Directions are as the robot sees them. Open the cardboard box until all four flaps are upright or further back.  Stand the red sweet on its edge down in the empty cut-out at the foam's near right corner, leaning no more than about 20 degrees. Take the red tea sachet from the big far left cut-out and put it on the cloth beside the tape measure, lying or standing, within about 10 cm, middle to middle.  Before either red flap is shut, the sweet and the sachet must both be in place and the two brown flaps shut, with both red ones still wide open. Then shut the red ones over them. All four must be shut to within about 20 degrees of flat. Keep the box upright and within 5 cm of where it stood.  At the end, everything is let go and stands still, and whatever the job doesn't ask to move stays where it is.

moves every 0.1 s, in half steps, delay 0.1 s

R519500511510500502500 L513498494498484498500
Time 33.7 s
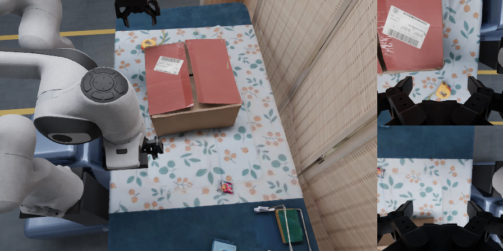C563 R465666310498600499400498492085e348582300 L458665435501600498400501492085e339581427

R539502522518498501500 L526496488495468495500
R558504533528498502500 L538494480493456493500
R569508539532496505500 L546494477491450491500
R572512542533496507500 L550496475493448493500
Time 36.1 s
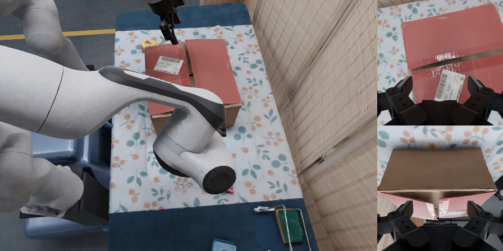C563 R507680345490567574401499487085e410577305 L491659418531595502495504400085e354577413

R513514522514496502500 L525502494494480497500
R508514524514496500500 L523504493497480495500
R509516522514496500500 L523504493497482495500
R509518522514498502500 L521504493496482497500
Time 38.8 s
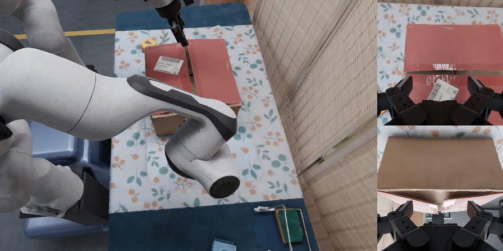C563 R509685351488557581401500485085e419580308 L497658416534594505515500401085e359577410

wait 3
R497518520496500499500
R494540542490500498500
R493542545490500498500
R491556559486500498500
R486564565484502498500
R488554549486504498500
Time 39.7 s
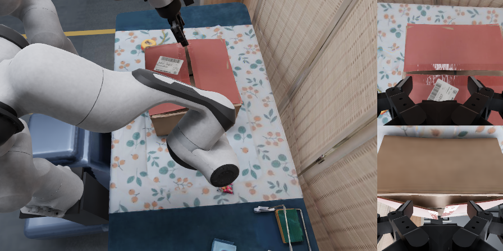C563 R509690358487560579401500484085e420581310 L497658416534594505515500401085e359577410

R487546543490504500500
R489540535492504499500
R491522531494506499500
R491510529494504499500
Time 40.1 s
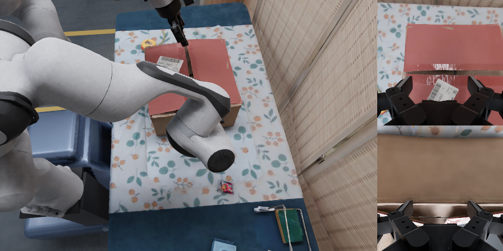C563 R508696365487563577401500483085e422582313 L497658416534594505515500401085e359577410

R489494533496504499500
R486482536
R485466544
R484452552
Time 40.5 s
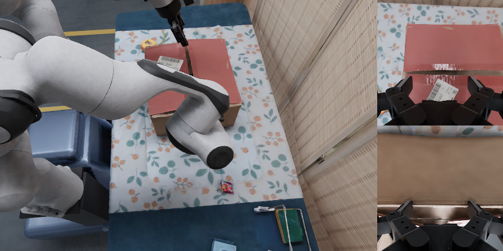C563 R508697367487563577401500484085e422583314 L497658416534594505515500401085e359577410

R484432548
R486420536496504501500
R489420519496506499500 L512528502
R489426506494504501500 L524554504
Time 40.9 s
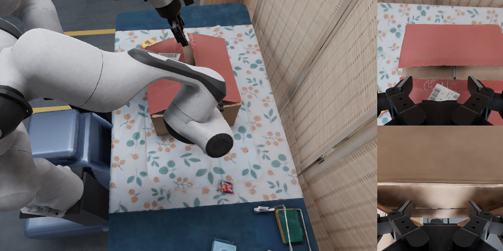C563 R508688373488562578401501484085e418580313 L497659416534594505515500401085e360576411

R486434502494502501500 L534582505
R482452499491502503500 L527576506
R458450494488500502500 L527582506
R437446488481498503500 L529584507
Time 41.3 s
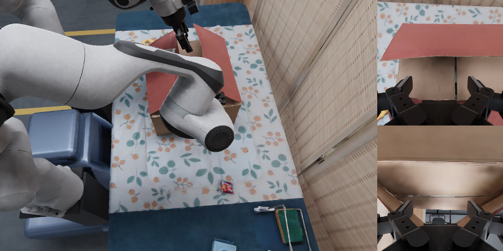C563 R508680373490563577401502485085e412578311 L501668416534594505515499401085e367575412

R425446486480498501500 L527578506
R415446485474500500500 L547548507
R413450485468502497500 L567516510
R416456483464504494500 L585488513
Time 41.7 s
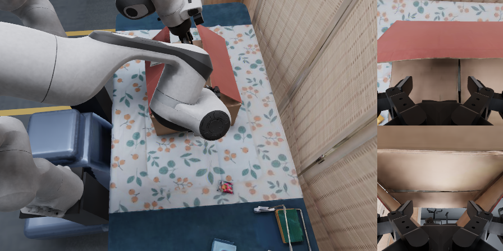C563 R502674372487568572402500482085e405576309 L505677417534594505515500401085e376574415

R415464485462506494500 L599468511
R413470485463506492500 L601462512
R414476483463508492500 L597462511497498506500
R434486484473508492500 L572476507497498508500
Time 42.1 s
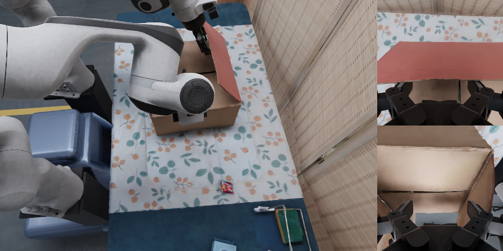C563 R491667371487580559402498481085e392573304 L519671419537593506515500401085e386574421

R436492484471508491500 L574482507499500508500
R436498480469506491500 L579486510499500508500
R430500479465506491500 L589486512499500508500
R428502481463506488500 L599496513499500508500
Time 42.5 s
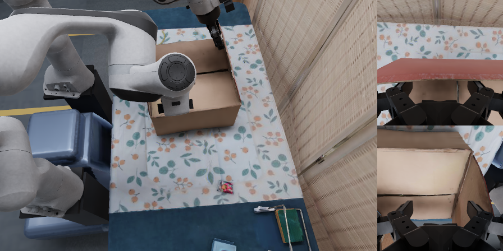C563 R482666370488586549402497481085e382573302 L530667421536593506515501401085e395576427

R426504478464508486500 L605506516497500506500
R445504477470508487500 L583512513497500506500
R455506477476508488500 L568520508497500508500
R464510474479508489500 L556524507499500508500
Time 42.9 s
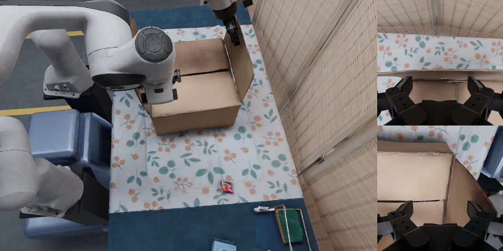C563 R473666371490592537402496481085e375574300 L542666423537593504515499401085e405579434

R493508465480494487500 L512534498508498515500
R521506457480478485500 L473544490515498521500
R526502462484480487500 L463538488515498521500
R540498462485472490500 L450546484517498521500
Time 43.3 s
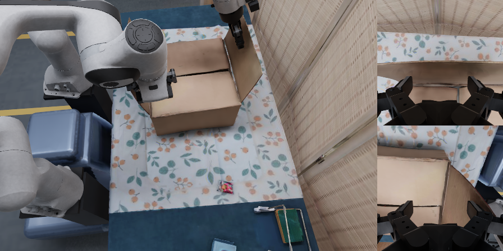C563 R472667368491595531403499476085e373574300 L544670422532595507515502401085e410581436

R552496464485464492500 L441556487521496523500
R547496469487470492500 L450550494517496519500
R551496469487468494500 L451558492517496519500
R549498469487468494500 L454558495517498519500
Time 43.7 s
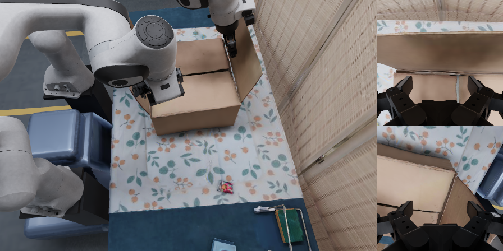C563 R477666364490596526407501462085e377573301 L537676419524596513516510402085e411582434

R547496469487468494500 L456560497519498519500
R536496475489476494500 L468546499514498516500
R532496477491480495500 L474542500512498514500
R528496478491482495500 L477536503512498512500
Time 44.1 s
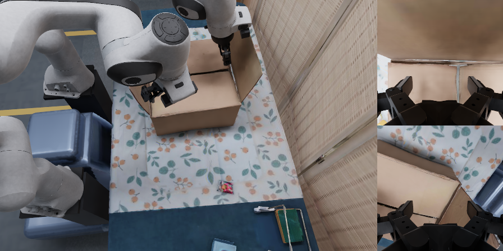C563 R483666362488597521414501449085e383573303 L532684416516597519515516402085e413583433

R526494478491482495500 L479534505512498512500
R525494480491484495500 L479532503512498512500
R523494479491486495500 L481528503513498510500
R521494481491488495500 L483526503511498510500
